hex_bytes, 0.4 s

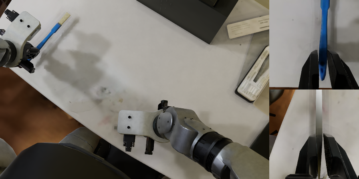R 21 812 59, -35 94 2, 8 1 100, 8. L -234 812 248, 26 91 31, 80 -2 -61, 11. Camera 845, 0 98 18, 100 0 0

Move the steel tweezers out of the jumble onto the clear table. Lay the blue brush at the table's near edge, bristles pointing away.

7E28038848007FE827FFF7C77E887A8098027D9FFF
